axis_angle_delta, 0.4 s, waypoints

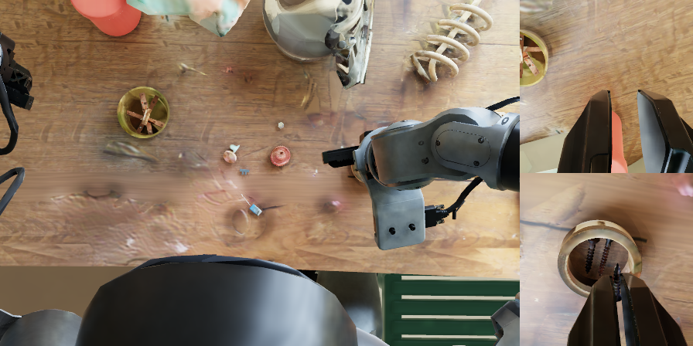R 184 -124 41, -1 0 -100, -20 98 1, 2. L 244 250 142, -1 0 -100, 31 95 0, 14. Camera 141 -4 705, 4 1 -100, 5 -100 -1

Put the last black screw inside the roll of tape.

right position: 0.1 -0.2 -0.1; rotation: -0.44 -0.41 0.80 1.2; gripper: 0.0
left position: 0.0 0.0 0.0; rotation: 0.84 0.44 0.33 0.1; gripper: 1.4
